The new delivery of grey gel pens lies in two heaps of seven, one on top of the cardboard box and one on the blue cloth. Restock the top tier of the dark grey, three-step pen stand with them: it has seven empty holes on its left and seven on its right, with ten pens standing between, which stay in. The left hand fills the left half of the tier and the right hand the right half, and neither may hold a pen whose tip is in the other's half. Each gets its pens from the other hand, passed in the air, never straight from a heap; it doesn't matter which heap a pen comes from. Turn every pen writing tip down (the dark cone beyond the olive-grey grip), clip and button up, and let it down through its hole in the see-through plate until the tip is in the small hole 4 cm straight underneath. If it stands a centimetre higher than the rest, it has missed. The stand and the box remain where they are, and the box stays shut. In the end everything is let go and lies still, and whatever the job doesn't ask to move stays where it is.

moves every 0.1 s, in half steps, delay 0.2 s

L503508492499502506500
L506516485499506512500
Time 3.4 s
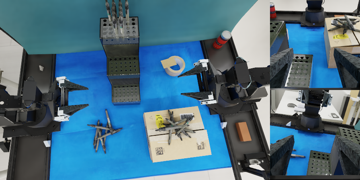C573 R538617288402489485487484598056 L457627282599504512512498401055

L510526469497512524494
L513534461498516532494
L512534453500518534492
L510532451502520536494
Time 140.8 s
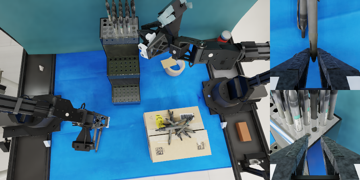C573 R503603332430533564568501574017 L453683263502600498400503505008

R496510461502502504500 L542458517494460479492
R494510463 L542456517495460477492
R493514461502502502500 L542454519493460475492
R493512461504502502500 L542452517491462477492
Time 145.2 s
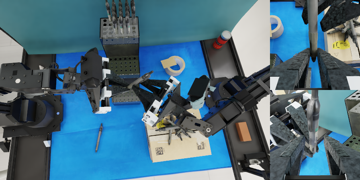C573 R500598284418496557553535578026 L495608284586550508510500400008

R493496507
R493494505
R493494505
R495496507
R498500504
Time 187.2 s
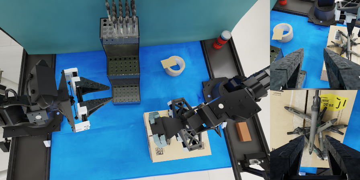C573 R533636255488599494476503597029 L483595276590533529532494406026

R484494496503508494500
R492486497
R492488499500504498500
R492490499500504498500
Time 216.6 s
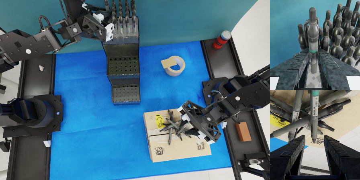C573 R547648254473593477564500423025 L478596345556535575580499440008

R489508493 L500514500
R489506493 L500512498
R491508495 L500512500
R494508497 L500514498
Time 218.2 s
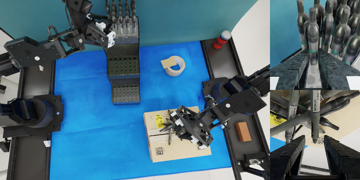C573 R542652250471593477563500422025 L478604345556535575580499440008

R507512505 L502504498
R507510505 L502504498
R507512505 L500504498
R506508503 L500504500
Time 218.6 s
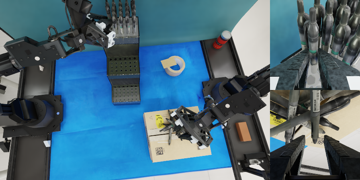C573 R542653250471593477563500422025 L478604345556535575580499440008

R504504502
hold
hold
hold
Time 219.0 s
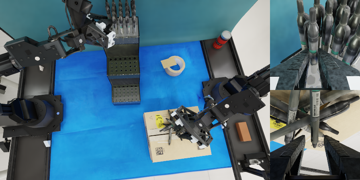C573 R542654250472593477563500422025 L478604345556535575580500440008

R502506500 L502504498500500500514
R502512502 L502502498500500500509
R502508502500500500474 L500502500500500500505
R500504500500500500474 L500494500
R500502500500500500487 L498492500
R500500500500500500493 L500494498
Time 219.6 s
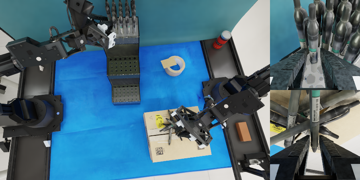C573 R543655251472593478563500422010 L478605345556536575580500440017

R500500500500500500493 L498492500
R500502500500500498493 L500494498
R502488500 L491492491
R502476502 L484490480
R502452504500498502493 L477490455
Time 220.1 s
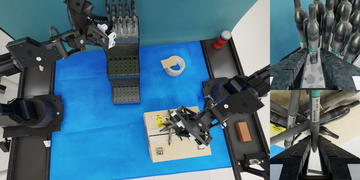C573 R543655251472593478563500422007 L478605345556536575580500440016

R500430504497496506493 L471490438
R489432507501486512493 L482492427
R481446510502476518493 L496500427
R472458513505470523493 L509506445
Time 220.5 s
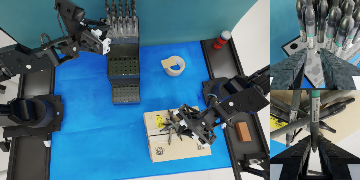C573 R545650252473594479565501424007 L475603337556535575580499440016

R468462516507468525493 L515508461502498500500
R462462516509468527493 L513510475
R462464518509466527493 L517512478502496500500
R464464518511466527493 L519514476
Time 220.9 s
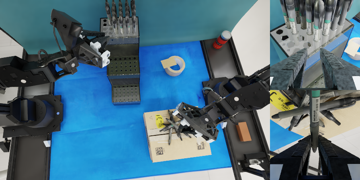C573 R542645254468592477578512439007 L476602327557534575580497440016

R463460520511468527493 L519512474500498500500
R466462518513468528493 L519506474
R465462520513468528493 L519504474502498498500
R465462520515468528493 L521500474504498496500
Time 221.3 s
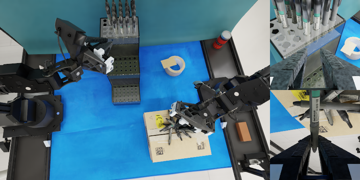C573 R538642256461589477587528460007 L478604323556534576581496442016

R465460522517470528493 L521496474505498495500
R465456524517470528493 L521496474505498495500
R467458524517470528493 L519494476504498496500
R467456524519470530493 L519492472505498495504
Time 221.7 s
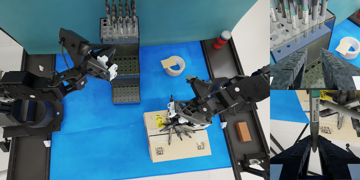C573 R534639259455586477589541480007 L481605318556532576582494442016

R467458524521470529493 L519492472503498494500
R469456525521470529493 L519490472503498492500
R469456527521472529493 L517490474505498493500
R469454527523472529493 L515490474505500493500
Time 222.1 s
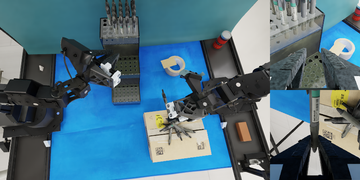C573 R530635262447582478583556508007 L484605313557529577582491443019

R471452527523472529493 L515492472505500493500
R473454527525472529493 L515490472505500493500
R473452527525474529493 L515490472505500493500
R473454527525474527493 L513488471505500493500
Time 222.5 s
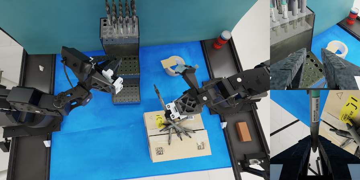C573 R527632266441578479571563532007 L486604308558525577581488443020

R473452527527474527493 L513488471505498491500
R472452529527476527493 L513486471505498491500
R474450529527476529493 L513488471505500491500
R474450529529476528493 L511486471505500491505
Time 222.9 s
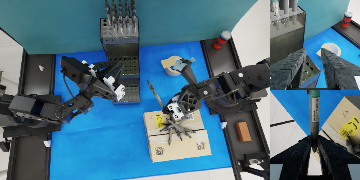C573 R524628269435574480557564552007 L488603303559522578580485443020

R476450531531478528493 L511486471505500491505
R478450530531478528493 L510488469505500491500
R478450530531478528493 L510488469505502491500
R478450530531478528493 L510488469503502490500
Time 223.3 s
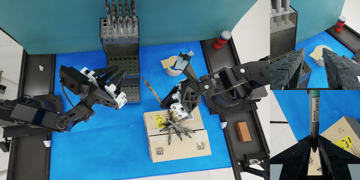C573 R521624273429568483537557573007 L489602297561516578579481442024

R480450532531480526493 L509486471503500488500
R480448530533480526493 L510486469503500488500
R482448530533480526493 L507484471505500489500
R482448530535482524493 L508484469505502489500
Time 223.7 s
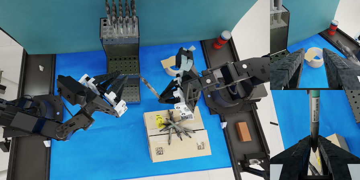C573 R519620277423562485518544588007 L491601292563512577577476441024

R482446530535482524493 L506486468505502491500
R484448530535482524493 L508486469503502488500
R486446533535484524493 L506486468503502488500
R479446528531486524493 L505486470503502488500
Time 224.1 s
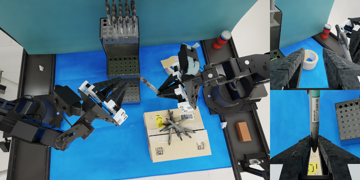C573 R517615281419557488502523597007 L491599286565507576574472439024

R473450525530488522493 L504484468503502488500
R452458518518494516493 L503486470503500488505
R435466508509498511493 L504484468503502488505
R443474505503500506493 L514486487503502490500
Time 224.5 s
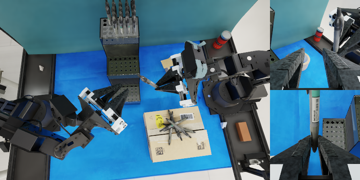C573 R514611284415551490490503599007 L492598281566502575571467438025

R459474505499502508493 L522486503503500492500
R475476507499502508493 L530490522
R485474508499502508493 L530492534
R489476509499502506493 L526492535
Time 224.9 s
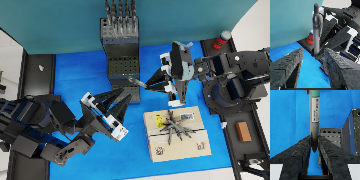C573 R507610284414551491489500599007 L494596278568499573568464436028

R491474509499502506493 L521492531
R493478507499502506493 L517490524
R493476509499502506493 L512492518
R495484507 L510492515
